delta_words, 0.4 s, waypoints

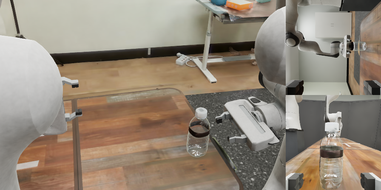R 251 561 715, -97 15 -18, -19 -3 98, 78. L -181 429 680, 98 1 22, -1 100 -1, 78. Camera 636, 0 52 85, 100 0 0

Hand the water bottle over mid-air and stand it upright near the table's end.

R right 27 up 46 away 5 tipnear 2 ccw 2 tipleft 1 L right 0 tipaway 0
